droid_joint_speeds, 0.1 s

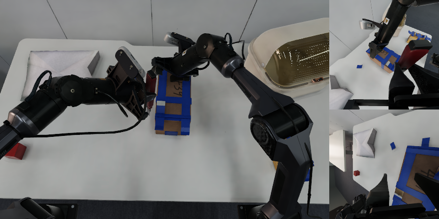R joints 25 119 -103 28 57 9, 426 -15 203, 15 56 -82, 13 -83 -54, 75. L joints -32 82 -66 -36 37 45, 299 27 314, 38 -66 -65, -84 -54 6, 28. Camera -8 -8 845, 43 -2 -90, -1 -100 2

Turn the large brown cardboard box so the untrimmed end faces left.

[0.14, 0.30, -0.44, -0.32, 0.08, -1.49, 0.30, 0.00, -0.21, 0.31, -0.69, 0.18, 0.85, 1.00]
